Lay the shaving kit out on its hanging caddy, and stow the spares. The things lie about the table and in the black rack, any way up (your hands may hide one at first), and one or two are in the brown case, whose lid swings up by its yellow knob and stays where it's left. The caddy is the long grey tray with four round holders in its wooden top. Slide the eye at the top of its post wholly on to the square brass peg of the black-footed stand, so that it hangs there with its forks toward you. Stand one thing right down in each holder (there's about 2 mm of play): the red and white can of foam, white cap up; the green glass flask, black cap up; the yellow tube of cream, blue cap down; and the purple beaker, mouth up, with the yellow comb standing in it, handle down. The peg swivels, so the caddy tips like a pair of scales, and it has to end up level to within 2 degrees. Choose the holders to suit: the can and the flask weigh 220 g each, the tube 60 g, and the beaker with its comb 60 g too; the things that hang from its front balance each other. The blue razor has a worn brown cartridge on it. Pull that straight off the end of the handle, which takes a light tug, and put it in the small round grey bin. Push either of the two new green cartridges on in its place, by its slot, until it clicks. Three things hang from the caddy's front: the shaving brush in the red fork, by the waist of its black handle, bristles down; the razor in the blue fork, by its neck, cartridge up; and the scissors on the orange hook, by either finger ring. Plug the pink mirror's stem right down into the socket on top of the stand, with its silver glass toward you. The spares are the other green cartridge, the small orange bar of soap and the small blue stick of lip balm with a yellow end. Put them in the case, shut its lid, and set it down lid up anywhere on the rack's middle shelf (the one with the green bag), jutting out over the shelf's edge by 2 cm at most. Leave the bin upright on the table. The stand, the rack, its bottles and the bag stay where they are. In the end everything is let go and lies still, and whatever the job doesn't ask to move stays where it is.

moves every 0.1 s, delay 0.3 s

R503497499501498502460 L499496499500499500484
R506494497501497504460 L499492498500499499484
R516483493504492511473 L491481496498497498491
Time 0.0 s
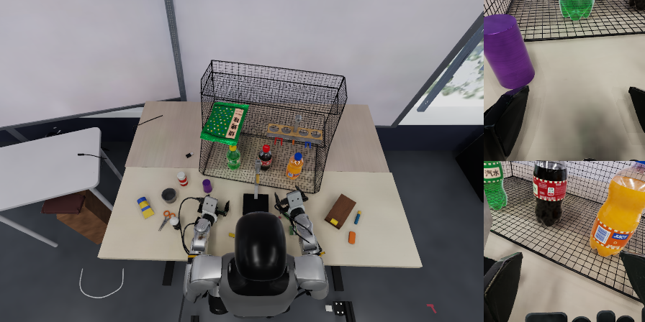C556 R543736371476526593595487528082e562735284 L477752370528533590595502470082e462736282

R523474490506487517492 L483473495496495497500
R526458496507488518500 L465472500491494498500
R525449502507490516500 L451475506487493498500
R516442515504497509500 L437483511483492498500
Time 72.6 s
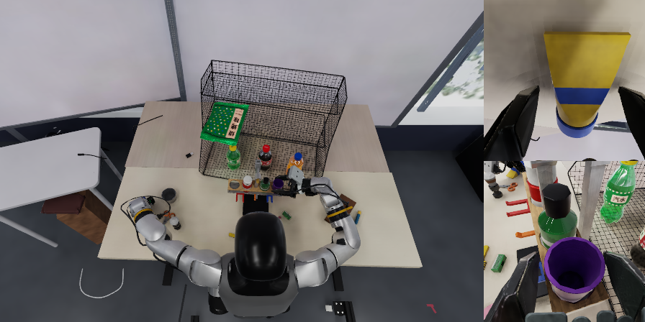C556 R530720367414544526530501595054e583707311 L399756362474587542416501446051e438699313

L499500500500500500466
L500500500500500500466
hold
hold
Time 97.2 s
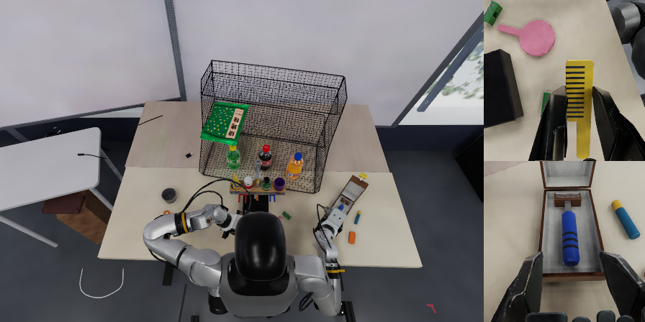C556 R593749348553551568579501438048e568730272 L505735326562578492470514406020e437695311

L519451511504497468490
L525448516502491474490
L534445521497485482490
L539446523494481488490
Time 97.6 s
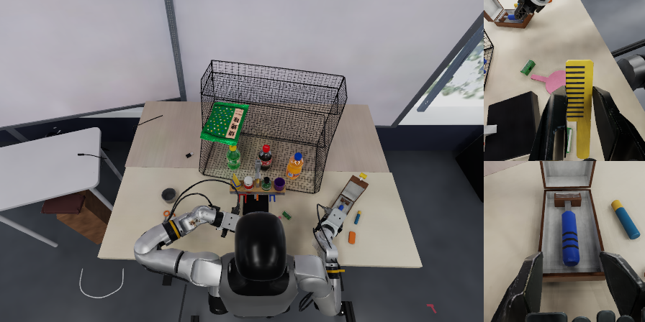C556 R593749348553551568579501438048e568730272 L508723327588547492476529407020e433696303

L540450524491479492490
L537456523489479494490
L534460524488479495490
L533461524489479496490
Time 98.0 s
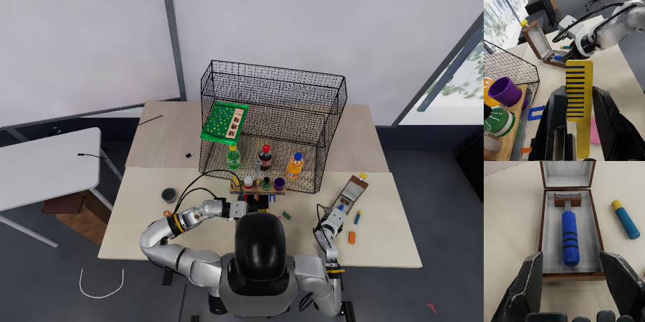C556 R593749348553551568579501438048e568730272 L521704335596526509499533405020e436697310

L532463528489477495490
L531464529490476494490
L520476532494473489490
L510488533499470486490e532516513
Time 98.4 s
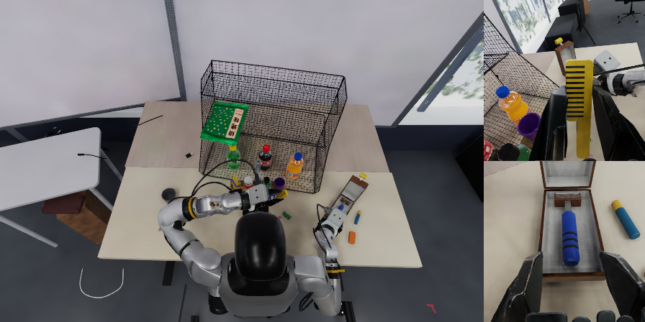C556 R593749348553551568579501438048e568730272 L535688342594521528524523406020e448692325

L497501531506469481490e523538506
L490505528512468480490
L483506528516468480490
L486506523517470480490
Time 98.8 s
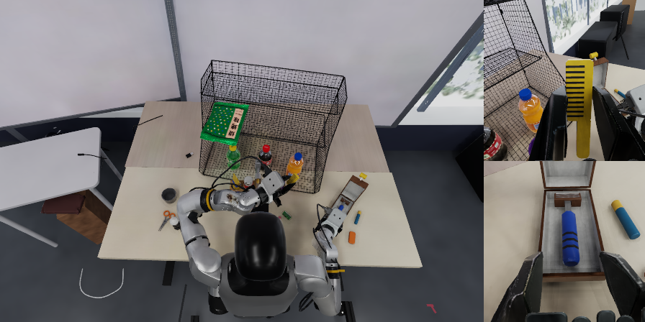C556 R593749348553551568579501438048e568730272 L542685354580512558557510419020e462694332

L486505521516473482490
L488505518515476484490
L490501513512483489490
L494498507509489492490
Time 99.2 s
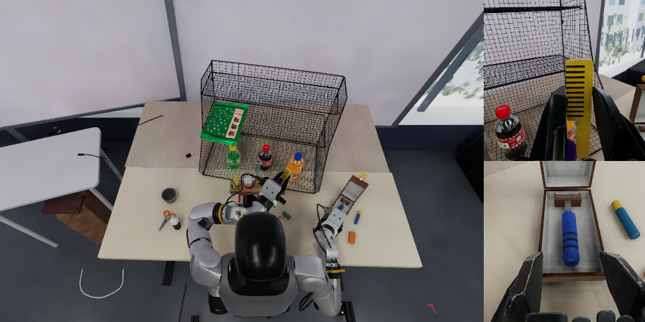C556 R593749348553551568579501438048e568730272 L537691363553487584585505447020e468709330

L497494503506495496490
L500494500504498497490
L500493499
L500493498
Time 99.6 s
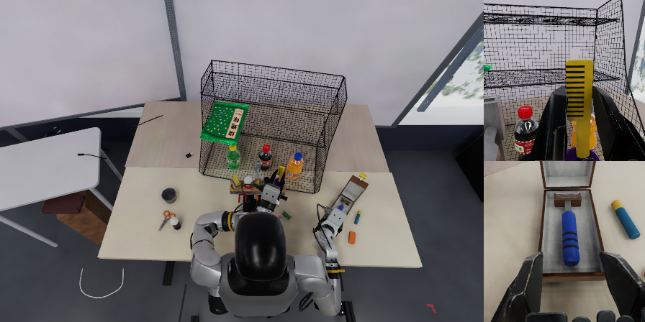C556 R593749348553551568579501438048e568730272 L534693367537476590592501462020e472716327

L500494498
L501494498
L501494498
L501495499
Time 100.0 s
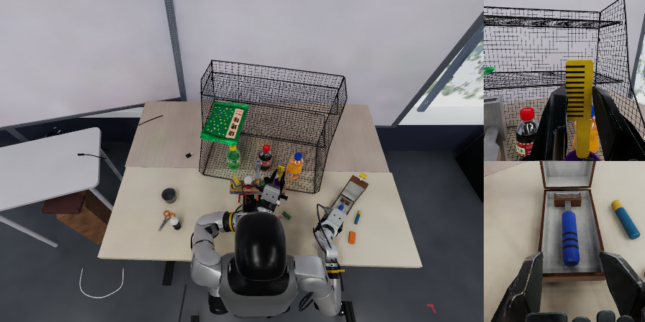C556 R593749348553551568579501438048e568730272 L534693367536474590593501464020e472716327

L500496499
L500498500
hold
hold
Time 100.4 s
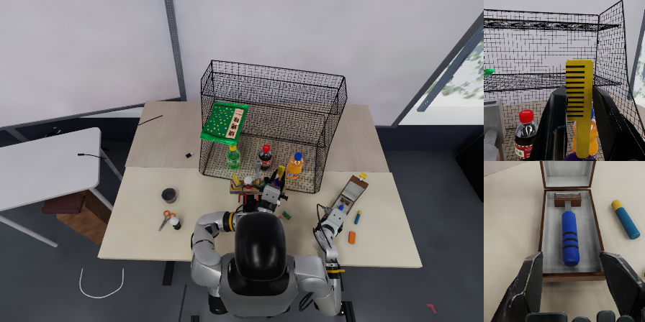C556 R593749348553551568579501438048e568730272 L534692366536473589593501463020e472716327

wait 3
L500503500
L501505500499500500490
L501513499
L502522499498501501490
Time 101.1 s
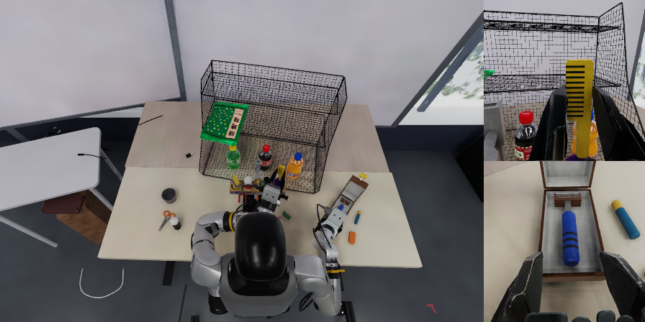C556 R593749348553551568579501438048e568730272 L534692367535472589593501463020e472717327

L502527499
L502527499
L501527499
L502525498
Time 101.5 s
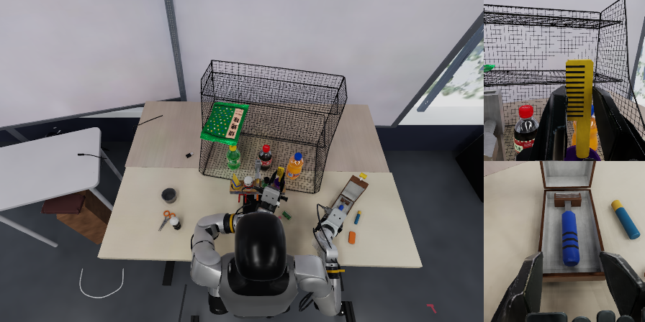C556 R593749348553551568579501438048e568730272 L534697367535473590593500463020e472719325

L502519498
L503514497
L502508497
L502506498
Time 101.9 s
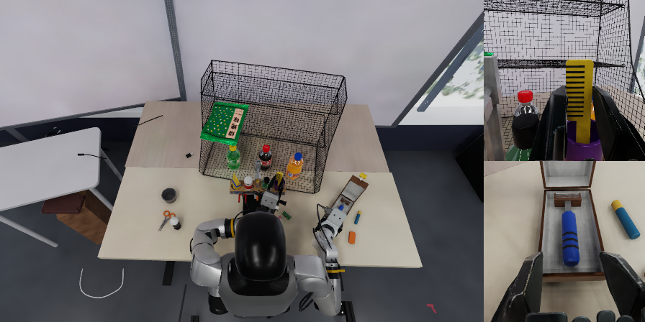C556 R593749348553551568579501438048e568730272 L534704367535473590593500464020e471722323

L501504498
L501504498
L501504498
L501504498
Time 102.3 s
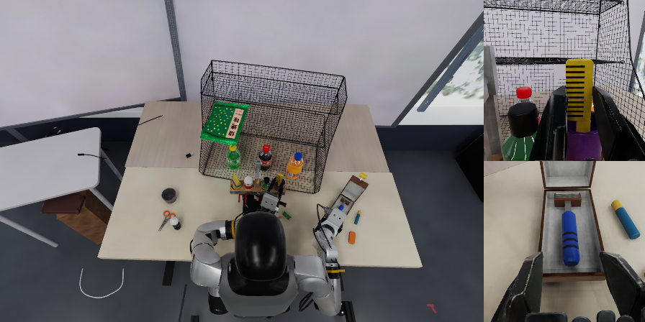C556 R593749348553551568579501438048e568730272 L534706367535473590593500463020e471723322

L501502498
hold
hold
hold
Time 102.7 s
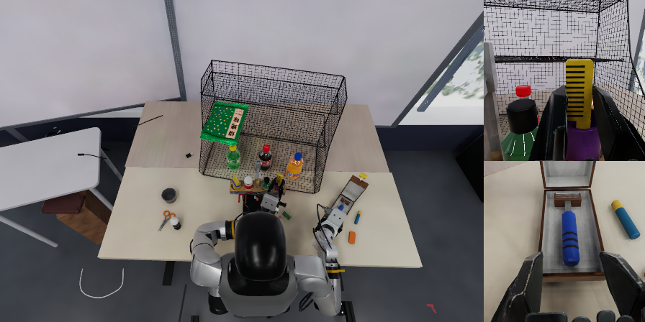C556 R593749348553551568579501438048e568730272 L534707367536473590593500463020e471723322

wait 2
L500501500500500500516
L500501500500500500516
L500500500500500500513
hold
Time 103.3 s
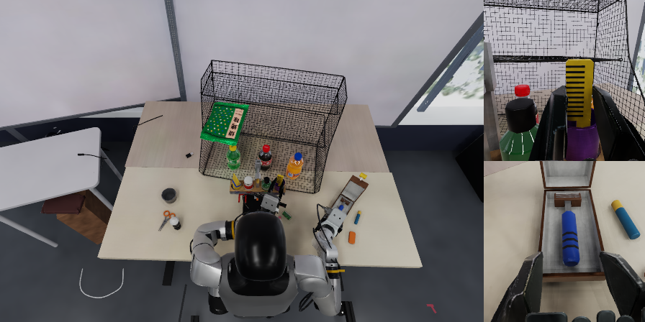C556 R593749348553551568579501438048e568730272 L535707366536473589593500463020e471723322

hold
hold
hold
hold
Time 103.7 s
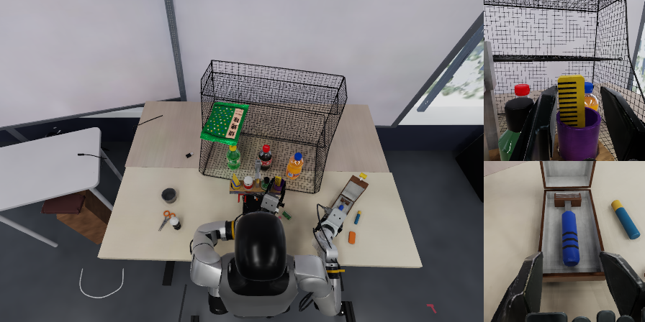C556 R593749348553551568579501438048e568730272 L535707366536473589593500463034e471723322

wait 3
R501501501500500500480
R502502503500500500480
R507507508500500500489
R511510513
R514513515
R514514514
